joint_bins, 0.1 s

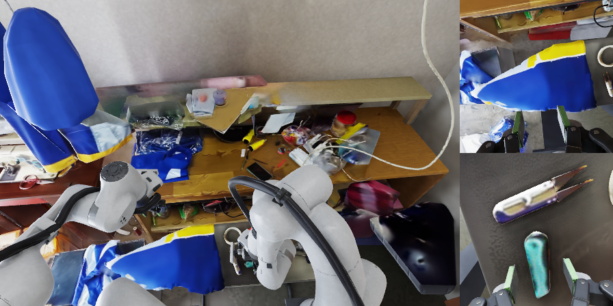R joints 43 33 -10 -161 -20 195 -35, 250 -82 -88, 1 0 -100, 100 1 1, 64. L joints -35 -55 43 -161 41 120 -21, 348 321 257, 17 0 -99, 1 -100 1, 48. Camera -101 41 1079, 67 -3 -75, -6 -100 -1

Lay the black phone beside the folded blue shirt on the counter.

109 108 141 122 124 115 131 255 128 128 128 128 128 128 128 141
